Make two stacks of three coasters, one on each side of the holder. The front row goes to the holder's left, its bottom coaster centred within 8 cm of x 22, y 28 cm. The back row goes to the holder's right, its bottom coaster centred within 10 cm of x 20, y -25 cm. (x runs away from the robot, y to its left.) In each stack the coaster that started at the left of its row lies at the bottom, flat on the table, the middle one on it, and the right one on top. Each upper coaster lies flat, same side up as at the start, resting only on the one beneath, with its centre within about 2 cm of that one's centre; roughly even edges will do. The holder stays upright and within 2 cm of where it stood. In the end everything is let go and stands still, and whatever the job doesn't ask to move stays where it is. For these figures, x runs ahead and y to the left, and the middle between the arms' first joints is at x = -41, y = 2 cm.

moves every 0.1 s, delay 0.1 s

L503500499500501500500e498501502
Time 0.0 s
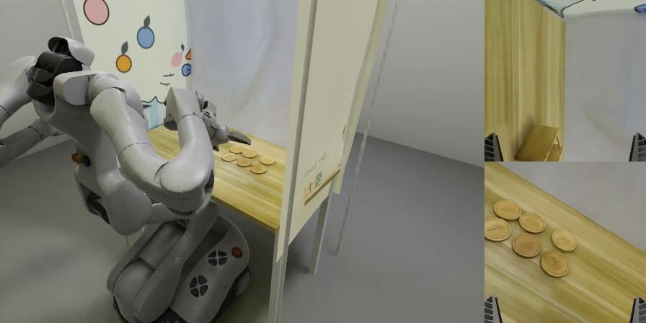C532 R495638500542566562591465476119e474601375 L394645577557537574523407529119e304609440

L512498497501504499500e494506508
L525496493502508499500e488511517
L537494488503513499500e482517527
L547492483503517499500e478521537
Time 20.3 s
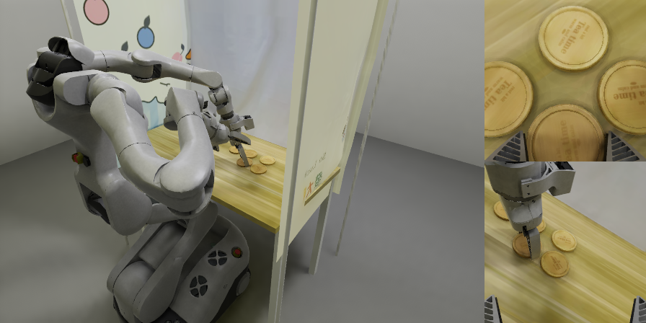C532 R495638500542566562591465476119e474601375 L505689556530595509525501403072e411566541

L501485500
L501479500
L501472500
L500467500
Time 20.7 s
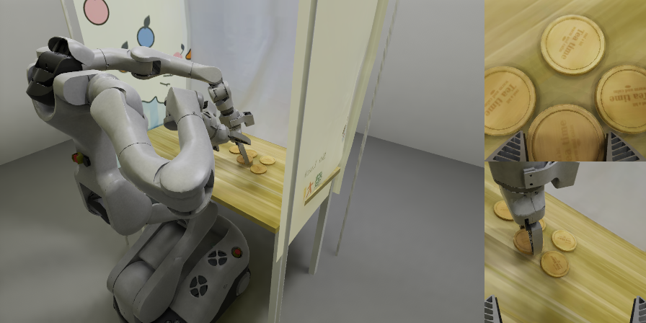C532 R495638500542566562591465476119e474601375 L505683556530595509525501403072e410563543

L500463501
L500462502
L501476501
L501490501
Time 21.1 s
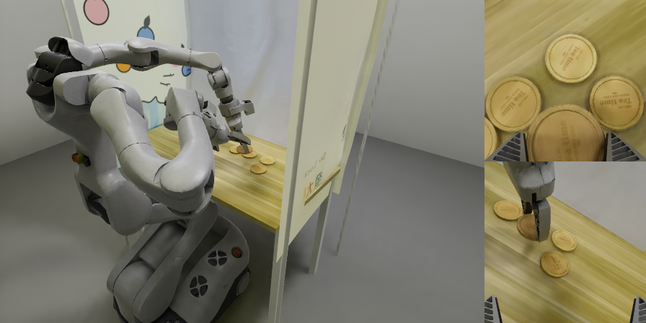C532 R495638500542566562591465476119e474601375 L505670556530595509525501403072e408556544

L500498499
L500498499
L501498499
L501498499
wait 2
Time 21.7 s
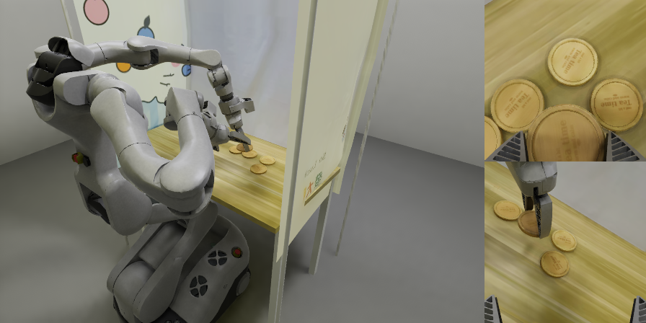C532 R495638500542566562591465476119e474601375 L505669556530595509525501403072e408555545

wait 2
L497499508500499500490e496498505
L489497530502496500490e490494513
L476494561505492499490e481488524
L462491588507488499490e471482532
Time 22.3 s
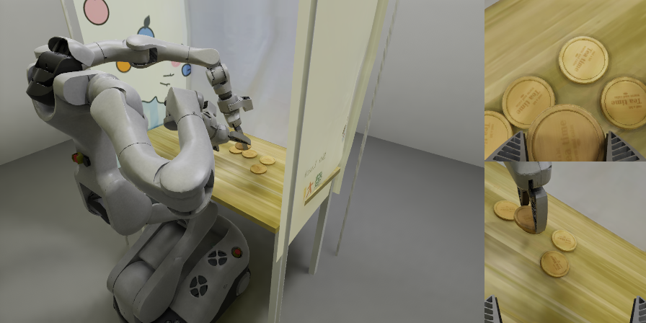C532 R495638500542566562591465476119e474601375 L502669563529595511529502404072e405553548

L447486604506484499490e462478536
L430486607505481500490e453476537
L417487600503479499490e445476536
L409490586500478498490e438476532
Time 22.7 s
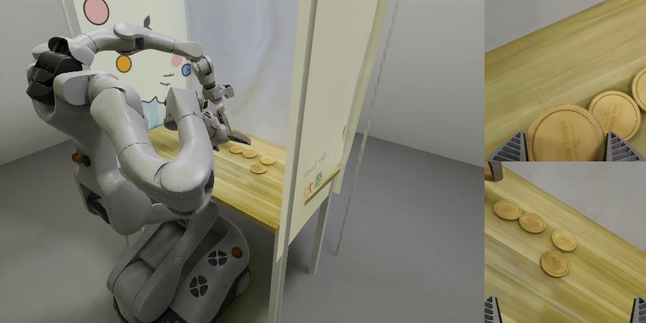C532 R495638500542566562591465476119e474601375 L477666601525594524549509413072e390545561

L408493568498477497490e437480526
L415497547496478497490e440484519
L428501529495481496490e446489513
L446503516496486496490e458493508
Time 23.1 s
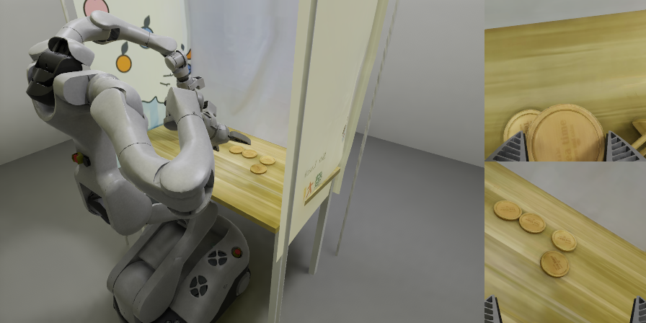C532 R495638500542566562591465476119e474601375 L441666624519595526573505431072e367538570

L469501508498492497490e473496504
L490499503499496499490e489499502
L498500501
hold
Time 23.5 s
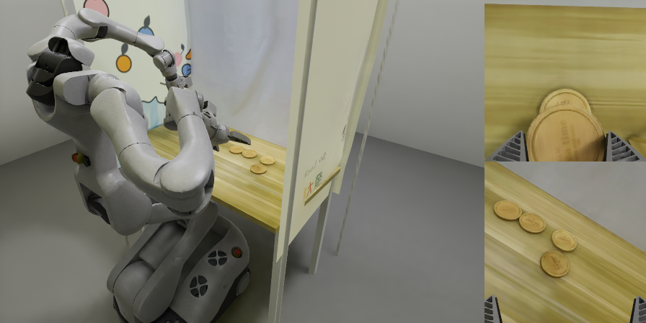C532 R495638500542566562591465476119e474601375 L431666627519595526579500439072e357537572

L498502500
L498502500
L498502500
hold
hold
